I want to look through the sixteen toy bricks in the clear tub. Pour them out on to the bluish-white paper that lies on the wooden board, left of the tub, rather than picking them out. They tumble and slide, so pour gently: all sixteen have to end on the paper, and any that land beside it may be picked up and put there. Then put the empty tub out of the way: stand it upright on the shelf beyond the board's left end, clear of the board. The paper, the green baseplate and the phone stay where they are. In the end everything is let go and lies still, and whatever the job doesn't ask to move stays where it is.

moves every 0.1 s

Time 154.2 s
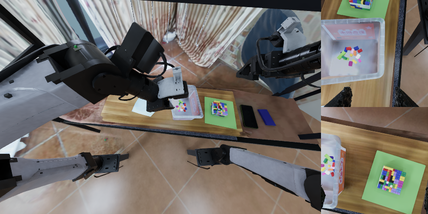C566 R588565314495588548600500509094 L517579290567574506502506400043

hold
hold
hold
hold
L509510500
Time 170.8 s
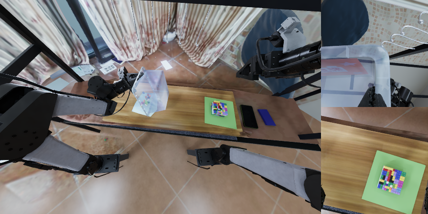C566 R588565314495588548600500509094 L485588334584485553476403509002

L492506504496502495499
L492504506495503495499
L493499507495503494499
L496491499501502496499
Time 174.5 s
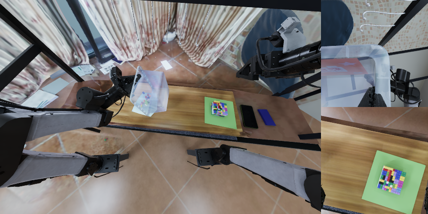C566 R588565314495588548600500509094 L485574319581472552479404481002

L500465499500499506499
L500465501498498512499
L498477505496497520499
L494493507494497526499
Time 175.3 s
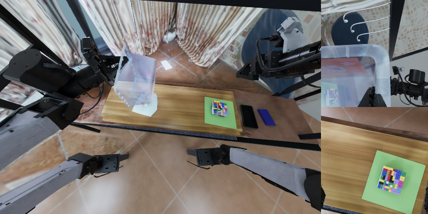C566 R588565314495588548600500509094 L479555318581492558511405471002

L469528503491500532499
L465527501492500532499
L462529498492501531499
L460529496493502530499
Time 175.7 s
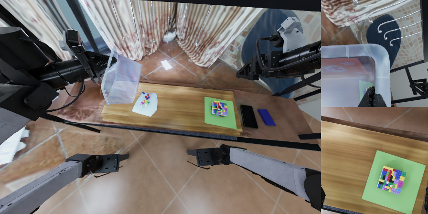C566 R588565314495588548600500509094 L467559322574517564542413475002

L474524493493504521499
L474528495492505519499
L472532498491504519499
L473527500492503516499
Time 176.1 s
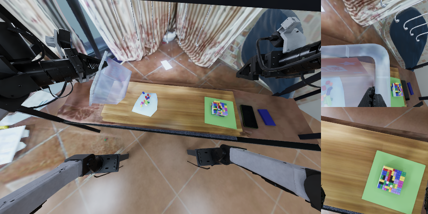C566 R588565314495588548600500509094 L455564322566536566564426477002

L470525500493503517499
L468526501494502518499
L469524502494501516499
L466528503494501517499
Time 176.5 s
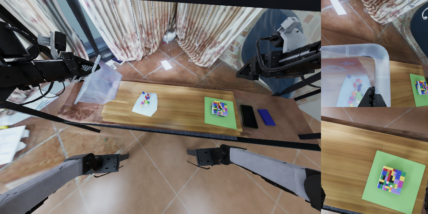C566 R588565314495588548600500509094 L446569324558546567575438478002

L466530503494501517499
L467527504494501516499
L466528504495500517499
L465529505495500517499
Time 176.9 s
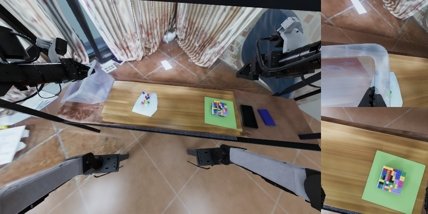C566 R588565314495588548600500509094 L434577326546557568587455480002

L467527505496500516499
L466531506495500516499
L466534506495500517499
L468534506495500516499
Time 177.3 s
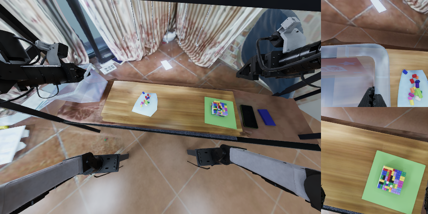C566 R588565314495588548600500509094 L424583329533564570594472482002

L467538507496499517499
L467542509496499518499
L469542508496499516499
L468543510497498517499
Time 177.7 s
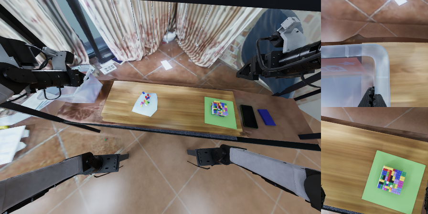C566 R588565314495588548600500509094 L416592331519569570598489484002

L468543511498498518499
L471539511498498517499
L473542512498499512499
L474543513498499507499
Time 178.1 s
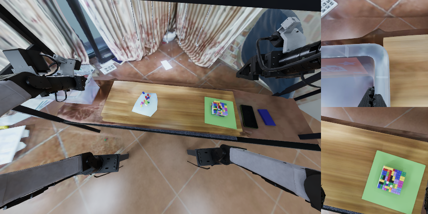C566 R588565314495588548600500509094 L409603334507571570599505485002

L476544512498500503499
L480539509
L486533507
L491529506
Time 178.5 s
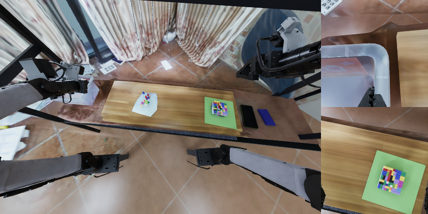C566 R588565314495588548600500509094 L403612337504571570599508487002

L494528504
L495529502497501498499
L496526500497501498499
L496524499497501498499
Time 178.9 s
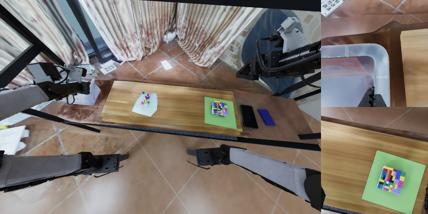C566 R588565314495588548600500509094 L402616338503570571599509486002

L497523498497501497499
L498524498496501497499
L498525497496501497499
L499525496495501497499
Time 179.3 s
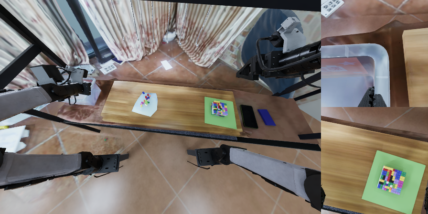C566 R588565314495588548600500509094 L402618338503570572599510487002

L499522496495501497499
L499519496495501497499
L499517496496501497499
L499518496495501497499
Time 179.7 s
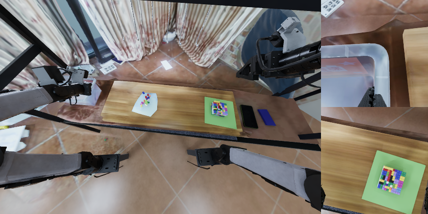C566 R588565314495588548600500509094 L402619339503570572599510487002

L499518495495501497499
L499518495495501496499
L499518495495501496499
L500518495495501496499
L500518495495501496499
L500518495495501496499
L500518495494501496499
L500518495494501496499
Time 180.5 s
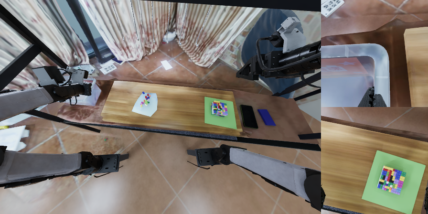C566 R588565314495588548600500509094 L401620339503570571599509487002

L501516495495501497499
L502512496496501497499
L502511496496501497499
L502511496496501497499
L502511496496501497499
L502511496496501497499
L502511496496501497499
L502510496497501497499
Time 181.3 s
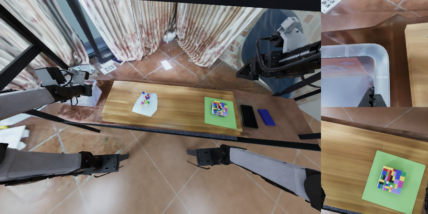C566 R588565314495588548600500509094 L401622338503571570599508487002

L502507496497501497499
L502503497498501498499
L502503497
L502503497
L502503497
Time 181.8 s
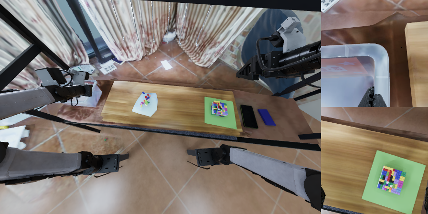C566 R588565314495588548600500509094 L401623338504571570599508487002

L502503497498501498540
L502503497498501498540
L503503497498501498526
L503503497
